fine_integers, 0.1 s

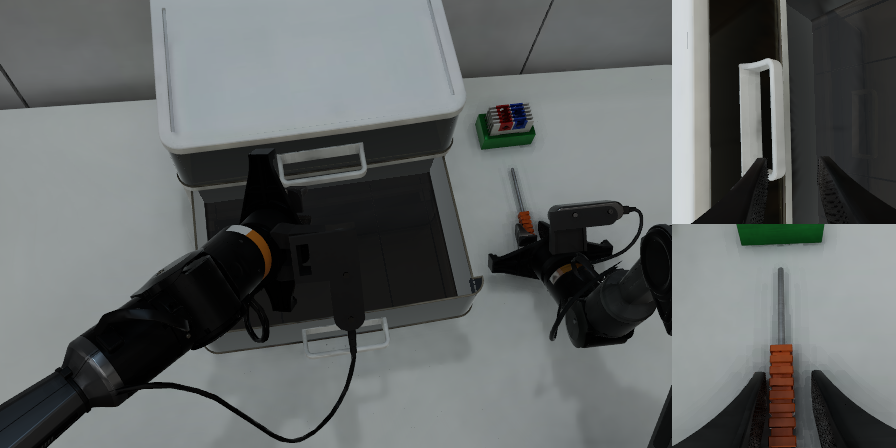R 365 -292 13, 77 4 -64, 3 -100 -2, 26. L 320 33 267, 67 -34 -66, -71 -4 -70, 28. Camera 5 23 950, 39 -4 -92, -9 -100 0
36509,-29176,1338,-28139,-291,-13211,2577,31976,3267,26671,-17489,19510,-11051,2824

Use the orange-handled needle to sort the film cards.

36514,-29180,1340,-28139,-288,-13213,1093,34408,2007,25187,-17440,19408,-11199,2708
